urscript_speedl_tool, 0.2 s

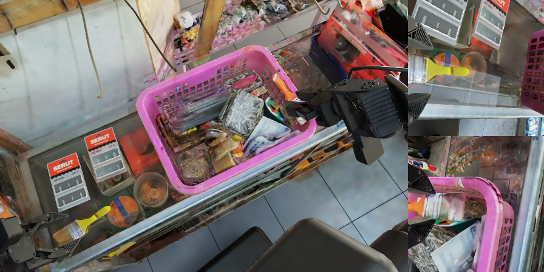R 225 646 351, -29 81 51, -81 8 -58, 35. L -343 799 55, 52 77 37, 60 -2 -80, 66. Camera 840, 0 93 37, 100 0 0

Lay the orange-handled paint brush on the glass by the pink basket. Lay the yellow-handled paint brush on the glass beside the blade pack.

speedl(in_tool([0.000, 0.000, 0.000, 0.00, 0.00, 0.00]), a=5) # right
rq_move(210) # right
speedl(in_tool([0.080, -0.002, -0.174, 0.00, 0.00, 0.00]), a=5) # left
rq_move(90) # left
